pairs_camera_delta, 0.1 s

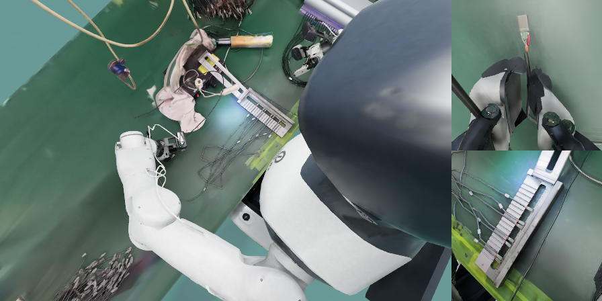R 261 -338 784, -82 23 52, 10 -84 53, 120. L -238 9 907, 32 7 95, 27 95 -16, 2. Camera 940, -1 -17 -99

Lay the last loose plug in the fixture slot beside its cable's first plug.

R: position x=+0 y=+0 z=+0 rotation rx=+0.0 ry=+0.1 rz=+0.0 | L: position x=-1 y=-1 z=-3 rotation rx=-0.1 ry=+0.0 rz=-0.1 grip=-2
